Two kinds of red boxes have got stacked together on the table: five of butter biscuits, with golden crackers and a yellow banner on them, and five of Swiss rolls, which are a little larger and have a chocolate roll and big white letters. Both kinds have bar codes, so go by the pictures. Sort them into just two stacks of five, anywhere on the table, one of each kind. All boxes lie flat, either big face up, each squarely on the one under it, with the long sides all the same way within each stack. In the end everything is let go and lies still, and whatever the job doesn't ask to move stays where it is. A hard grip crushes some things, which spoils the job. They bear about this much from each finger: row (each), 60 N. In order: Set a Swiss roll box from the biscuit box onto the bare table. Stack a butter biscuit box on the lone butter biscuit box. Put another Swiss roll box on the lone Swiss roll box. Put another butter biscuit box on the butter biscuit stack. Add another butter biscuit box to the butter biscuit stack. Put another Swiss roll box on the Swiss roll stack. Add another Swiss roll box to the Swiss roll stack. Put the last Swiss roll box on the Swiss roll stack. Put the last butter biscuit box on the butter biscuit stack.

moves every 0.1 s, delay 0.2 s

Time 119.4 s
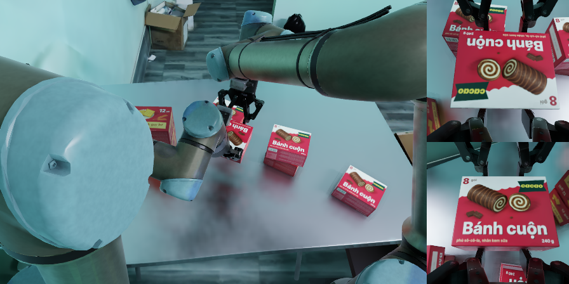C553 R517685406484591461408500539048 L507686381516591539592500462048

R501495514 L500491516
R501498514499502500500 L500494517501501499500
R500500516 L500497519501502500500
R500500515500502499500 L500498518
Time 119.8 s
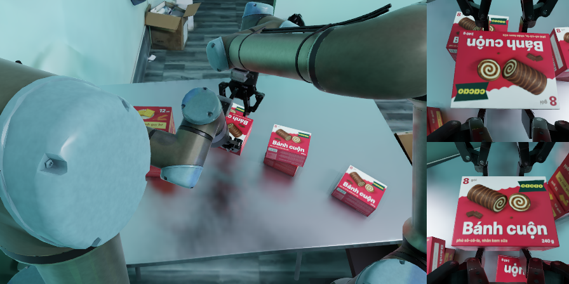C553 R518682411483591461408500540048 L507682386516591538592500460048

R500500516 L500498518500502500500
R501500515500502500500 L500498518
R501500516 L500498518
R501500515 L500498517500501500500
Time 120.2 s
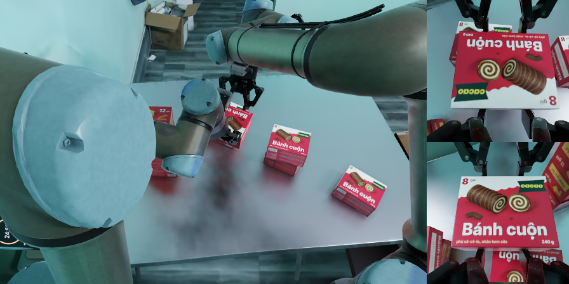C553 R518682417483591462409500542048 L506682392517591538591500458048

R500501515499501500500 L499498517500502500500
R501501515499502499500 L500499518
R500501515 L500499518500502500500
R500500515500502500500 L500499518
